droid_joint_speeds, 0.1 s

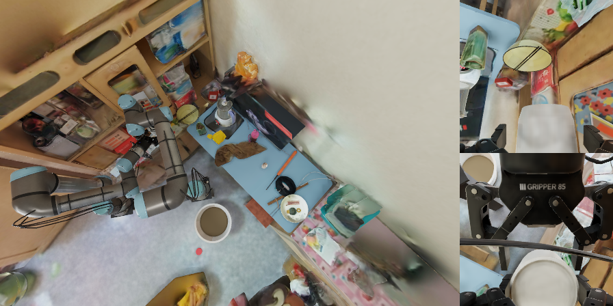R joints 97 -96 92 -85 -90 38, 421 -117 369, 0 0 -100, 50 87 0, 73. L joints 12 -95 132 -182 -47 -25, 407 -113 340, 79 -45 -42, 50 87 1, 87. Camera -124 -517 1425, 26 -5 -96, -19 -98 0

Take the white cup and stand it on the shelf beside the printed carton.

[0.00, 0.00, 0.00, 0.00, 0.00, 0.00, 0.63, 0.00, -0.03, -0.02, 0.11, -0.02, -0.04, 0.46]
